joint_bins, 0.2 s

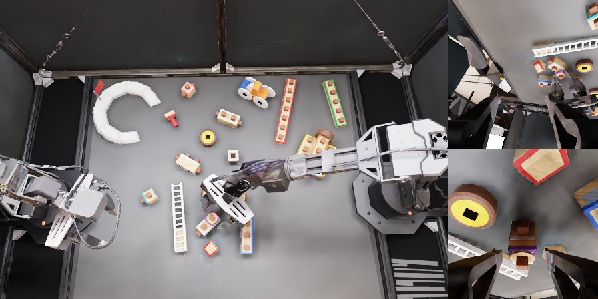R joints -2 24 11 29 40 114, -51 35 45, -30 35 -89, -73 -69 -2, 51. L joints -8 -47 45 -16 57 5, -84 246 229, -33 -53 -78, 94 -25 -23, 55. Camera -146 0 925, 31 0 -95, -3 -100 -1

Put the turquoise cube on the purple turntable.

126 122 130 125 133 129 235 122 132 133 111 110 136 254
